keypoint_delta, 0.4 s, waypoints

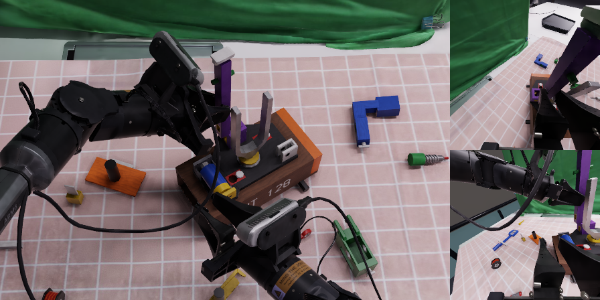R -20 706 313, -69 13 71, 71 32 63, 31. L -13 671 450, 72 54 43, 54 -6 -84, 16. Camera 861, 0 87 49, 100 0 0

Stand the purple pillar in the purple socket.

R502500498496500494501503500 L511503508493493522511489495
